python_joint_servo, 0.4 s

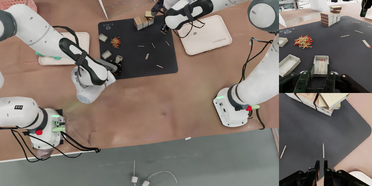R joints 22 22 10 -126 -6 147 -11, 465 -224 52, -1 1 -100, 74 -67 -1, 15. L joints -4 42 -52 -150 151 109 -147, 307 99 17, 74 -45 -50, -52 -85 0, 32. Camera -163 3 1040, 25 -2 -97, -11 -99 -1
right.servo_j([0.382, 0.382, 0.182, -2.201, -0.111, 2.563, -0.185])
right.gripper.move(0.015)
left.servo_j([-0.068, 0.735, -0.902, -2.621, 2.642, 1.898, -2.562])
left.gripper.move(0.032)

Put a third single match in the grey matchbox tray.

right.servo_j([0.405, 0.466, 0.165, -2.134, -0.137, 2.585, -0.151])
right.gripper.move(0.014)
left.gripper.move(0.031)
